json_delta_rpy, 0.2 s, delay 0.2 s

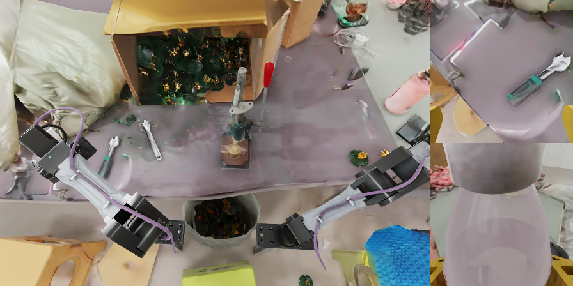R 344 -785 253, 56 -83 -10, -83 -56 3, 61. L 179 478 212, 36 43 -83, 76 -65 0, 93. Camera -114 17 929, 46 1 -89, 4 -100 0

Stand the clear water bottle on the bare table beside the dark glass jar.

{"right": {"position": {"x": 0.1, "y": -0.8, "z": -20.3}, "rotation": {"roll": 0.7, "pitch": 0.5, "yaw": -0.3}, "grip": 0.23}}
